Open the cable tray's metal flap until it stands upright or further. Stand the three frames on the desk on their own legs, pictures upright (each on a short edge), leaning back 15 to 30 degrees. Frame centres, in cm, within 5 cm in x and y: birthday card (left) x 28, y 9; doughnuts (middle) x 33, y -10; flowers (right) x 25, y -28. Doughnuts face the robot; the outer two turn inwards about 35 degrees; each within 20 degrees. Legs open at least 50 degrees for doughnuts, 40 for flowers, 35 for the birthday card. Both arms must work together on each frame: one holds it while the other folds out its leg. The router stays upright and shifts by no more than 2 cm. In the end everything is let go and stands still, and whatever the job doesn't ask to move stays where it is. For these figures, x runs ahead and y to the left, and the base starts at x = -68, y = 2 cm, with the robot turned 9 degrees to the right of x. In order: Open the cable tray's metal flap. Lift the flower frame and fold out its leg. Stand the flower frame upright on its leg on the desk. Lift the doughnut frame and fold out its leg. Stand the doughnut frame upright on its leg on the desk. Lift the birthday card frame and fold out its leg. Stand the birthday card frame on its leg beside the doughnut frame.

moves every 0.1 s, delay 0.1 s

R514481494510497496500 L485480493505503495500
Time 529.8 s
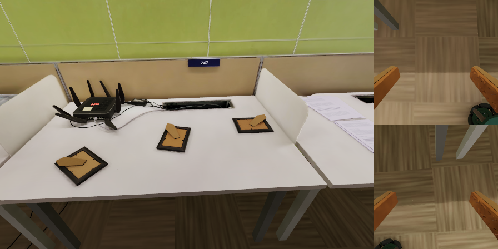C535 R610720315501588548600501496072e616641199 L397724296498588548600500503072e389638183 E500536

R525465486519493492500 L470462483510505490500
R529458473521493495500e536475436 L462450476511507489500
R528453469521493499500e541466435 L464441474512509488500
R526450464518492504500 L472436475511511488500
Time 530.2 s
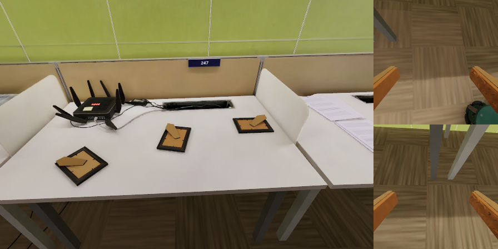C535 R620702310501569572600495504072e625634183 L386705291516577561599485493072e367626174 E500536

R521449461514492510500 L479434477509512488500
R516446462509491514500 L495431483507513488500
R512445463505491517500 L507432487504514489500
R506444469500490516500 L524439501498513490500
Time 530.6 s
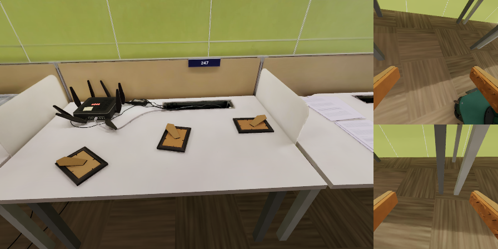C535 R628677296479550584598511517072e648612165 L381673285542561567591469472072e331590174 E500536

R502444473496489515500 L539449509492513491500
R499443485492488510500 L543461521490509492500
R496444493488487506500 L547478522486507493500
R492443509487488498500 L540484525488504495500
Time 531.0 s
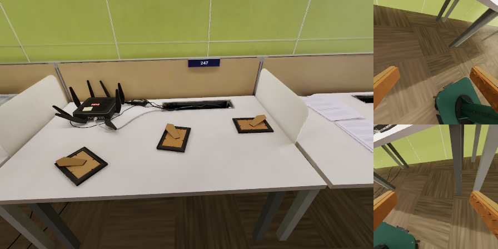C535 R627646288454550573588535532072e677571173 L399651294560561551580451465072e316566204 E500536

R490446522487488490500 L535492521489503497500
R486451534490490486500 L544493532484499497500
R483461539491493482500 L557492543479497497500
R479466546495496480500 L564493541479496501500
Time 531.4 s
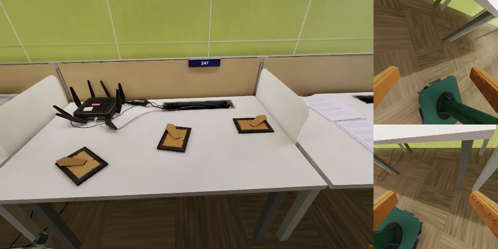C535 R623626300456568559589525538072e689540200 L415649304563568537577441478072e319562233 E500536

R475473547497498481500 L566491541479494504500
R472475552502501481500 L570487533481494507500
R468480554505503482500 L570481529483493510500
R461488552507505486500e456483595 L572476520485493513500
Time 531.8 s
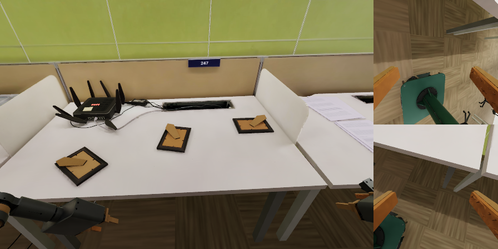C535 R612614322478578559593499536072e682523238 L442645321553582519583445507072e344548276 E500536

R456493551510508489500e447495592 L571471515488494516500e605448547
R450501546512511494500 L572466508491495517500
R447505543514513498500 L570463503492496518500
R444511537516514504500 L567462498494497518500
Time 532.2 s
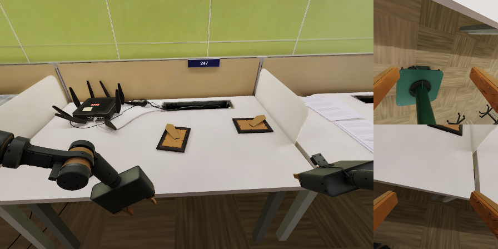C535 R594611344500569573597482517072e658521276 L470632327528596507592471525072e387528295 E500536

R441514533518515508500 L564461493495497518500
R444517525517514510500 L553467492497498514500
R446518519517513512500 L543474493498499511500
R469512510510508507500 L524487495499500506500
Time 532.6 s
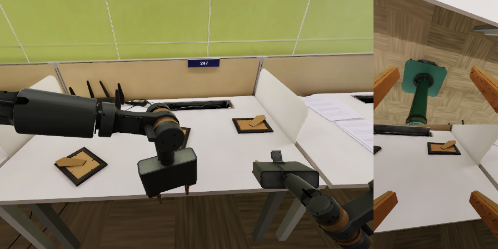C535 R570615357511547588599495490072e629537300 L494616325503600501595497530072e423523293 E500536

R489506502502502502500 L511498497
R500502501 L502500499
R502502500
R502502500
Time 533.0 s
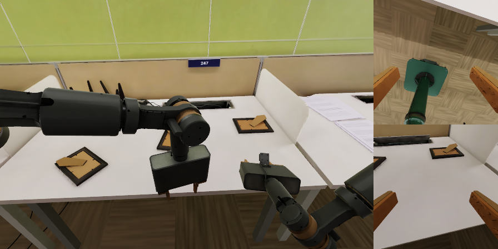C535 R564617359513543589599500485072e620545304 L498614324499600501595500530072e432523291 E500536

R502501501
L501501499
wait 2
B505499501
B510498502
B514497503
B518497503
B519496503
B519496503
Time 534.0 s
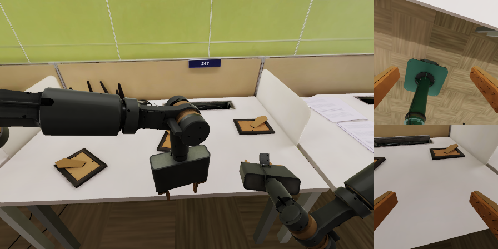C534 R563617361513543589599500486072e618545306 L497614327499600501595500530072e431523293 E500536

B519496504
B519496504
B519496504
B519495504
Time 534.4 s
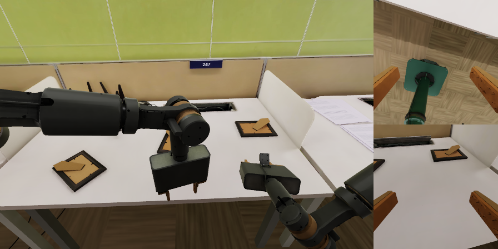C535 R557620365512543590599500486072e613548310 L491617330499600501595500531072e425526295 E500536

B519495504
B519495504
B519496504
B519496504
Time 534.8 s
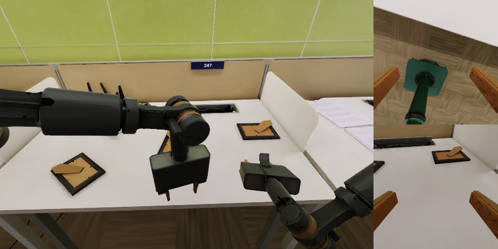C535 R561618361513543589599500485072e616546306 L494615327499600501595500530072e428524293 E500536

B519496504
B519495504
B519495504
B519495504
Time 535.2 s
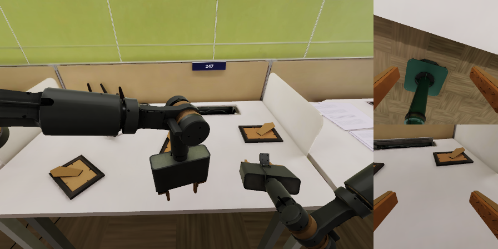C535 R560619363513543589599500486072e616547308 L494616329499600501595500530072e428525294 E500536

B519496503
B519496504
B519496504
B519495504
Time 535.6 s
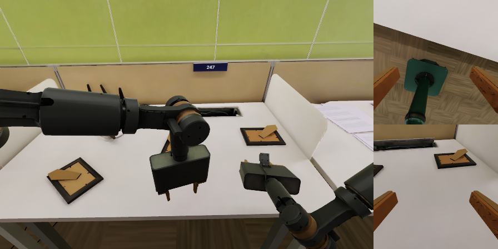C535 R560618362513543589599500486072e616546307 L494615328499600501595500530072e428524294 E500536

B519495504
B519495504
B519496504
B519496504
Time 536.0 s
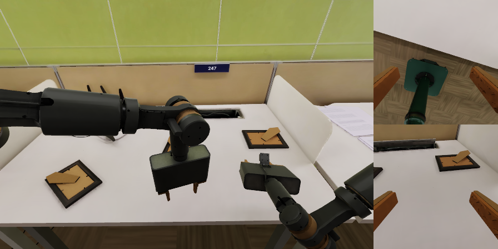C535 R560618361513543590599500486072e616546306 L494615326499600501595500531072e428524292 E500536

B519496504
B519495504
B519495504
B519495504
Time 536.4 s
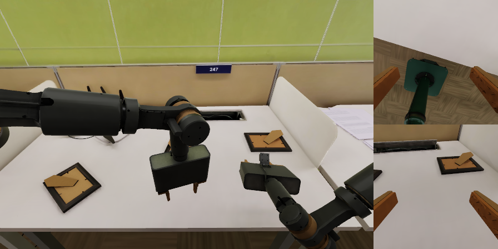C535 R564619364513543589599500486072e619547309 L497616330499600501595500530072e431525296 E500536

B520496503
B520496504
B520496504
B519495504
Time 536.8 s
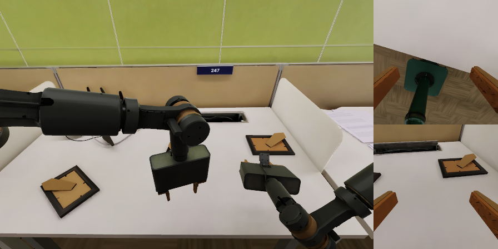C534 R559618360512543590599500486072e615546305 L493615325499600501595500531072e428524290 E500536

B519495504
B519495504
B519496504
B519496504
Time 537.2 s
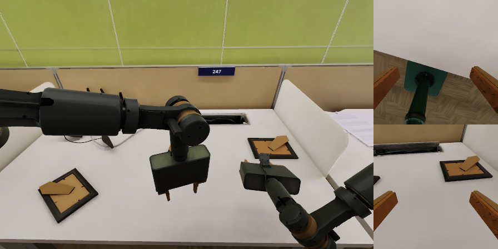C535 R560619361513543590599500486072e616547306 L494616326499600501595500531072e428525292 E500536

B519496504
B519495504
B519495503
B519495503
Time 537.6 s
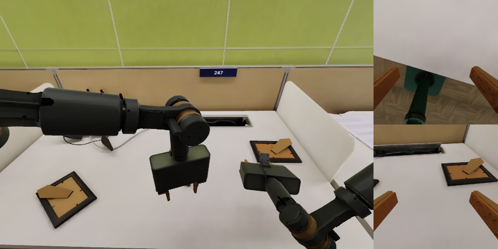C535 R558620361513543589599500485072e613548306 L491617327500600501595500530072e425526293 E500536

B519496504
B519496504
B519496504
B519495504
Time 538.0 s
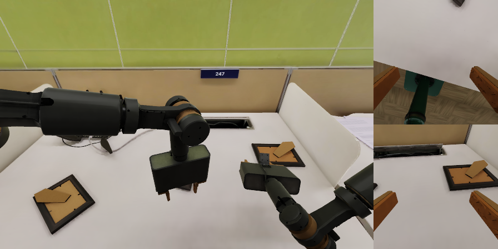C534 R560619362513543589599500485072e615547307 L493616328499600501595500530072e428525294 E500536

B519495504
B519495504
B519496504
B519496504
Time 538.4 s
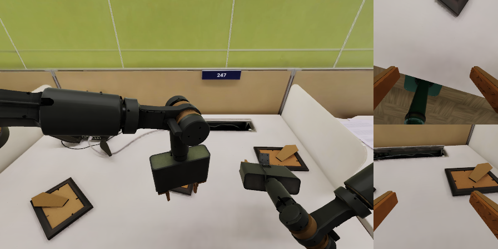C534 R566619361513543590599500486072e622547306 L500616326499600501595500531072e434525292 E500536

B519496504
B519495504
B519495504
B519495504
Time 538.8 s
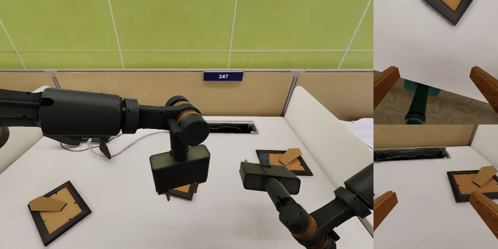C534 R562619362514543589599500485072e617547306 L495616328500600501596500529072e429525294 E500536

B519495504
B519496503
B519496503
B519496504
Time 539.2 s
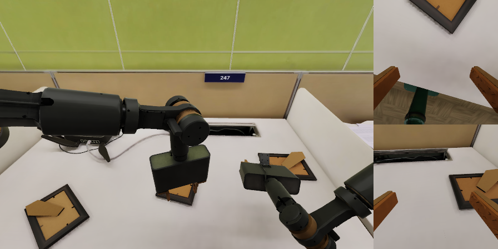C535 R562624362513543590599500486072e617552307 L495621327499600501595500531072e430530293 E500536

B519495504
B519495504
B519495504
B519495504
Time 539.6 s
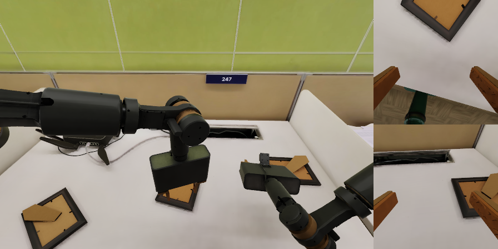C535 R563619360514543589599500485072e618547305 L497616326500600501595500530072e430525292 E500536

B519496504
B519496504
B519496504
B519495503
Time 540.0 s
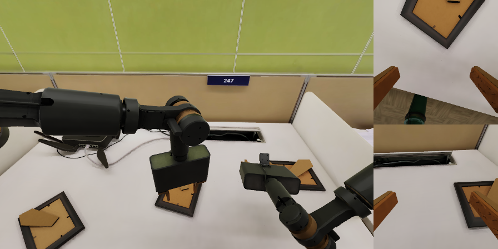C535 R560619365514543589599500485072e615547309 L493616331500600501596500529072e427525298 E500536

B519495504
B519495504
B519496504
B519496504
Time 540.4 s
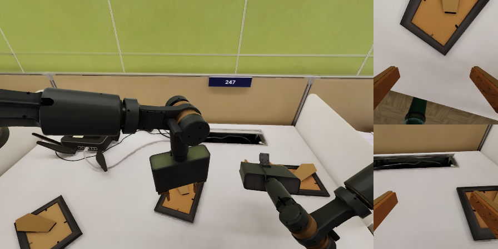C535 R562621362513543589599500486072e618549307 L496618327499600501595500530072e430527293 E500536

B519496504
B519495504
B519495504
B519495504
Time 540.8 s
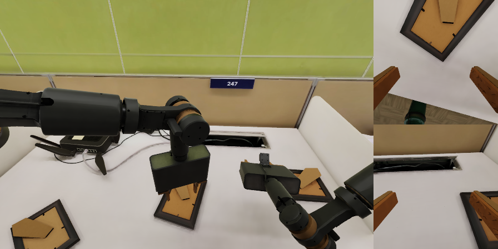C535 R562619360514543589599500485072e617547305 L496616326500600501595500530072e430525292 E500536

B519495504
B519496503
B519496503
B519496504
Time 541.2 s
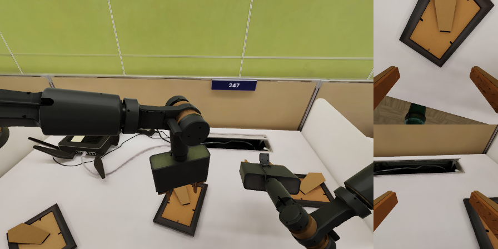C534 R560616364513543590599500486072e616544309 L494613329499600501595500531072e428522294 E500536

B519495504
B519495504
B519495504
B519495504
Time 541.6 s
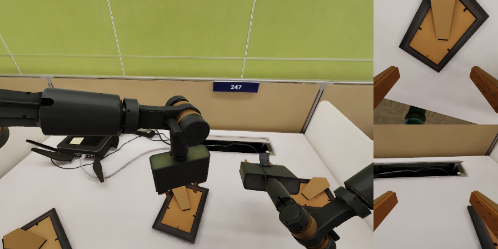C535 R559615362513543590599500486072e615543307 L493612327499600501595500531072e427521292 E500536

B519496504
B519496504
B519496504
B519496504
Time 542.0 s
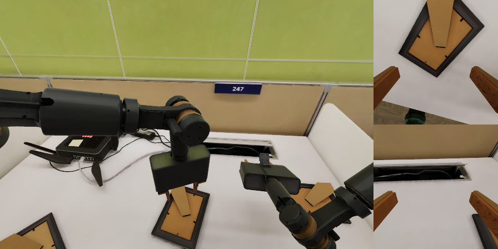C535 R561619366512543590599500486072e617546311 L495615331499600501595500531072e430525296 E500536

B519495504
B519495504
B519495504
B519496504
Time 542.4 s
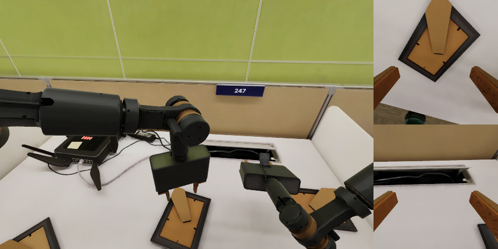C534 R562615363513543589599500486072e617543308 L496612329499600501595500530072e430521295 E500536

B519496503
B519496504
B519496504
B518496504
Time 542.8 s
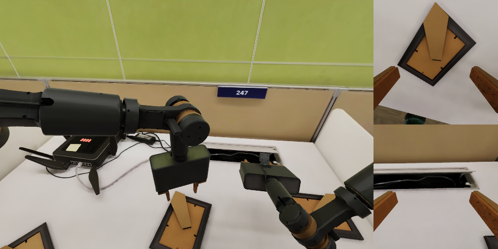C534 R561621363513543590599500486072e617549308 L495618329499600501595500531072e429527294 E500536

B518496504
B519496504
B519496504
B519496503
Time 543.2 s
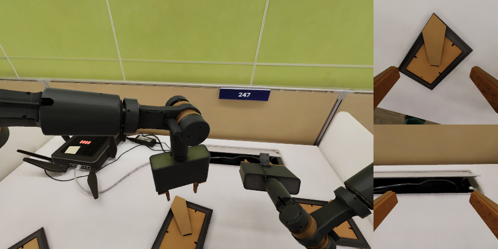C535 R561619363512543590599500487072e617547308 L495616327499600501595500531072e429525292 E500536

B519496503
B514496502
B509497502
hold
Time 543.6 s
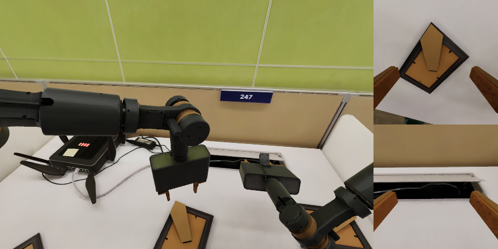C535 R560619364513543590599500486072e616547309 L494616329499600501595500531072e428525294 E500536

hold
hold
hold
hold
R499513507500499500460 L500504499499499501500
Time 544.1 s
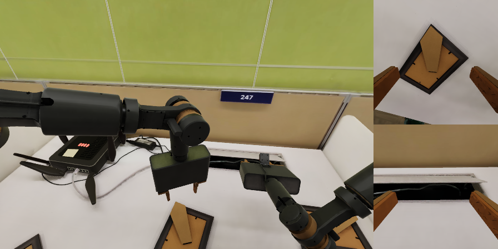C535 R560619363513543590599500486072e616548309 L494616329499600501595500531072e428525294 E500536

R498525515501499501460 L500507498
R500537524501500500460 L500511497
R500545532500500500460 L498513497
R502540533500500500460 L498513497
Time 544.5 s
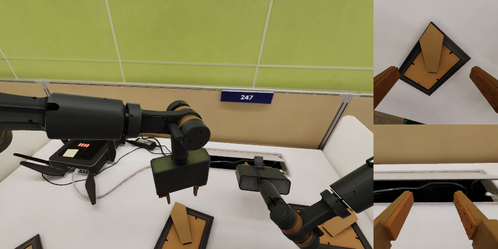C535 R559634374512542590599501487028e613556309 L494620328499600500595501531072e429527295 E500536

R503531531500500500472 L499511497
R504523530500500500483 L499511497
R505518529500501500494 L499511498
R503499519 L498514497499500499500
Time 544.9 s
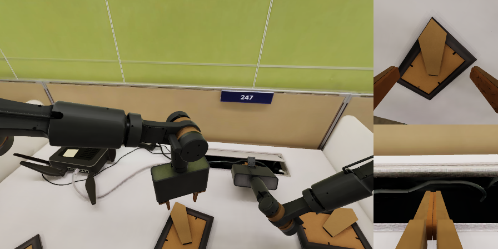C535 R560645386511542590599501487000e611563309 L493624327499600500595501531072e428529295 E500536

R501481509 L498518496
R502475514 L498520497
R503475521 L498521497
R504480528 L498519497
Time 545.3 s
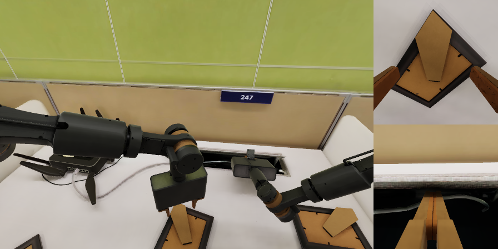C535 R561638393512543589599501487000e611560310 L493633325500600500595500531072e428532297 E500536

R505484533 L499517498
R505491529 L500509499
R504496525
R502498513
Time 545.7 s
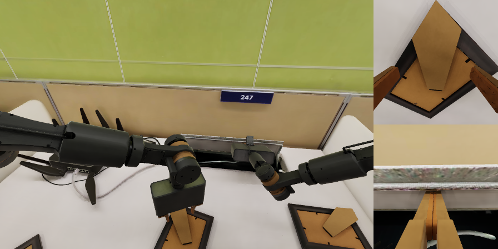C535 R563634405511543590599501487000e610558310 L492638325500600500595500531072e428534297 E500536

R501499503
hold
hold
R500500503
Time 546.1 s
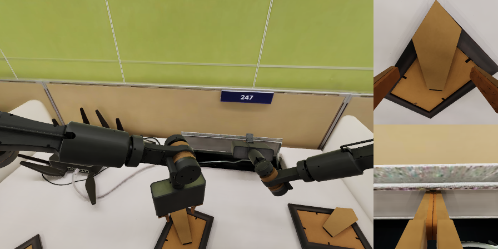C535 R563633407512543590599501487000e610558310 L492638325500600500595500531072e428534297 E500536

R501501506
R500501503
hold
hold
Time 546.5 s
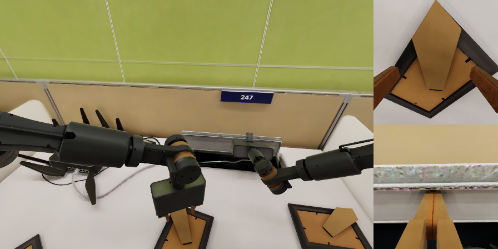C535 R563633409512542590599501486000e609558310 L492638325500600500595500531072e428535297 E500536

hold
R499495490 L500507500
R497490480 L500515500
R494487472 L499516499
R494484467 L500515499
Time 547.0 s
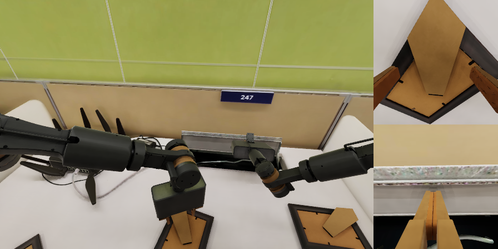C535 R562629401512542590599501486000e611555310 L492642325500600500595500531072e429537298 E500536

R493484464 L500511499
R494483463 L500508499
R494483464 L500506500500500500463
R494484465 L500504500500500500463
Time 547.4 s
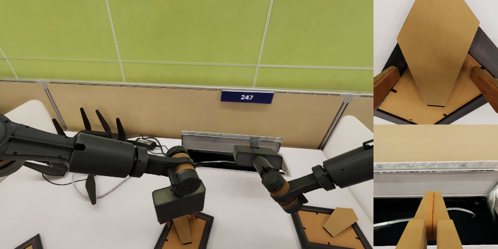C535 R560623387512542590599501486000e614549309 L492646325500600499595500531067e430539298 E500536

R495486470 L499501500500500501473
R496489475 L500500500500500500484
R498495488 L501500500500500500489
R499499498 L499500500500500500489
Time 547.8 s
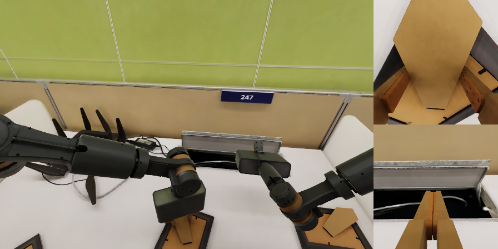C535 R558617375511542590599501487000e615545308 L492647325500600500595500531047e430540298 E500536

L500500500500500500489
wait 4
R495499491501496497540 L500499499502500500490
R490498483502493495540 L500498499504500501490
R482498476505488491537 L499487501
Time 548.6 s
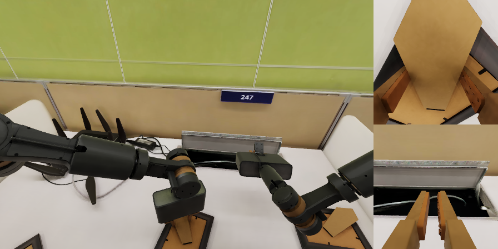C535 R558617373510540591599498490014e614544308 L492647325499600501595500531047e430539298 E500536

R476499470507483486525 L500476501
R473502464507482483514 L500478502500499500490
R472502462509481482500 L499483503499498500490
R470503460509481482500 L498487504498497500490
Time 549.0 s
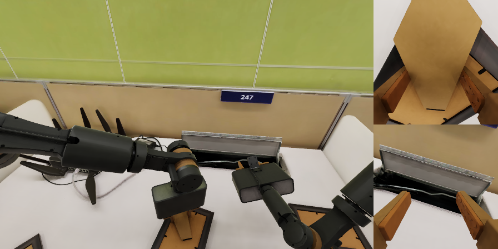C535 R546616357492527596595473516045e605545309 L492638325498600501594502533047e430534297 E500536

R470503457509482481500 L498490505498496500490
R469502454510483481500 L498492505498496501490
R469502453510483481500 L497493504498497501490
R469504452510483480500 L496493505498497501490
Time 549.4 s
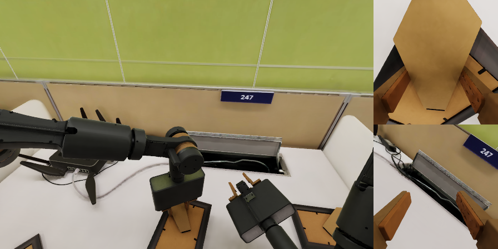C535 R535616340475517595579446530045e591548309 L490634327497600498593504538047e429534297 E500536

R470503451511484480500 L496492506498496501490
R471503450511484481500 L496492506498496501490
R472502450511483480500e459515488 L495492506497496502490
R474502452512484480500e461514486 L494491507497496502490
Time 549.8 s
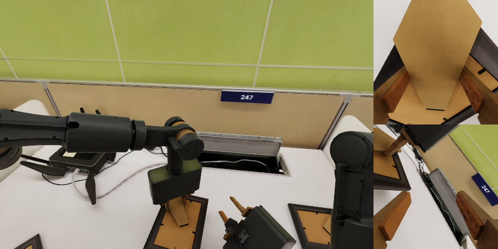C535 R522617316454511588545417533045e569554304 L488630330495600492590508544047e429535297 E500536

R476502453512484482500 L494490507498496502490
R477502456512484483500 L493488507498496502490
R478501460512486484500 L493487506498495502490
R478502469508490488500 L493486506498496502490
